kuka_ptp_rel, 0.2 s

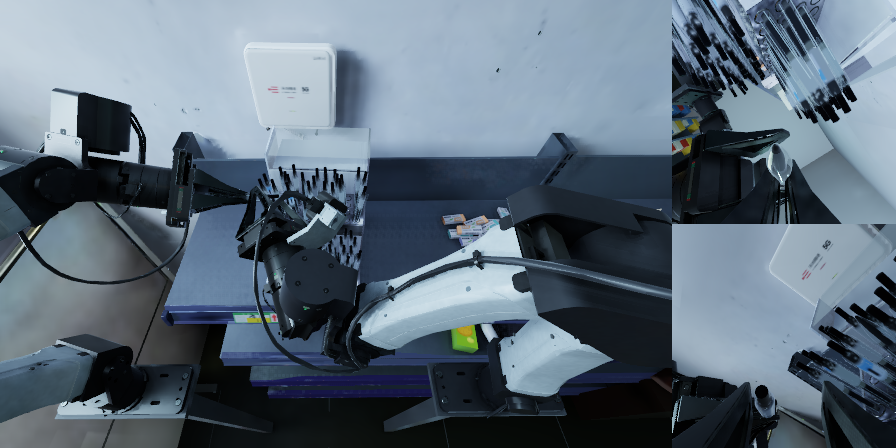R joints 80 99 42 70 60 42, 211 59 259, 94 33 12, 29 -52 -81, 47. L joints -15 61 50 -32 56 -106, 219 105 257, 17 -91 -38, 84 -7 53, 8. Camera -78 -39 576, 61 0 -79, -1 -100 0

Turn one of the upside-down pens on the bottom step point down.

R: PTP_REL {A1 0.02, A2 0.22, A3 -0.05, A4 0.57, A5 -0.04, A6 -0.18}
R: GRIP(47.8)
L: PTP_REL {A1 -0.02, A2 -0.03, A3 -0.07, A4 0.06, A5 0.15, A6 -0.06}
L: GRIP(4.0)
